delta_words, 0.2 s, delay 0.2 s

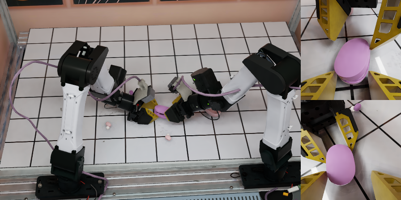R 75 1090 952, -72 62 31, 48 13 87, 61. L 18 1111 954, 91 42 -6, -6 -1 -100, 37. Camera 1124, 0 74 67, 100 0 0

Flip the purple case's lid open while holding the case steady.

R right 6 up 20 away 29 tipaway 3 cw 2 tipleft 1 open 1 L right 1 near 1 tipaway 0 close 11
